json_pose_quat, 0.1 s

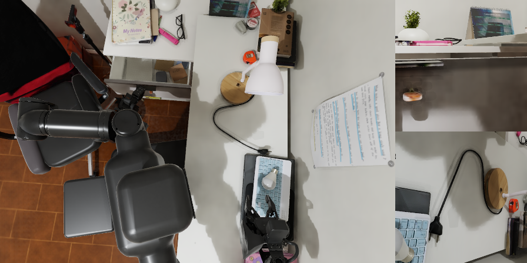R 354 -116 148, 21 79 -58, 97 -26 0, 60. L 9 489 -45, 71 70 -10, -7 -7 -99, 6. Camera 173 37 916, 5 18 -98, 96 -26 0
{"right": {"position": [0.354, -0.116, 0.148], "rotation": [0.278, -0.705, -0.541, -0.364], "gripper": 0.060}, "left": {"position": [0.009, 0.489, -0.045], "rotation": [0.619, -0.684, 0.287, -0.258], "gripper": 0.006}}

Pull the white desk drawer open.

{"right": {"rotation": [0.278, -0.704, -0.542, -0.365]}, "left": {"position": [-0.004, 0.449, -0.043], "rotation": [0.621, -0.682, 0.287, -0.259], "gripper": 0.000}}
